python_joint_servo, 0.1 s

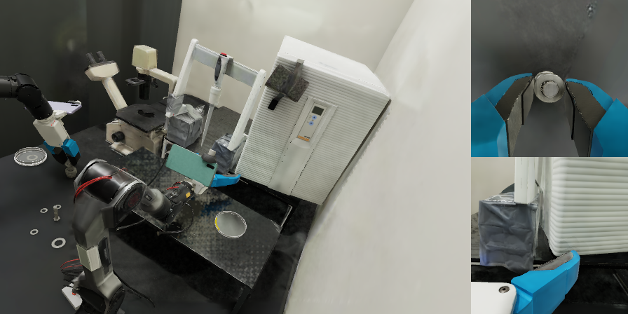R joints -1 88 -30 0 -55 137, 517 -300 213, 100 -5 -6, -5 -100 1, 157. L joints -17 78 -64 11 59 93, 323 194 71, 34 -3 -94, 31 -94 14, 31. Camera -242 -525 782, 82 19 -54, 38 -88 27
right.servo_j([-0.021, 1.529, -0.521, -0.006, -0.960, 2.393])
right.gripper.move(0.157)
left.servo_j([-0.297, 1.366, -1.122, 0.187, 1.032, 1.619])
left.gripper.move(0.031)

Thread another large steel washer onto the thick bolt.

left.servo_j([-0.296, 1.366, -1.122, 0.186, 1.032, 1.621])
left.gripper.move(0.020)
